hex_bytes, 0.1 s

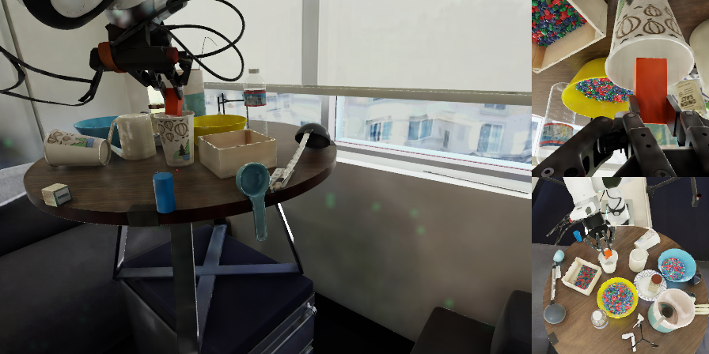R -205 75 704, 5 79 62, -100 0 8, 28. Camera 234, -1 36 93, 100 3 0

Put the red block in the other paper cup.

837801847800800800FE3
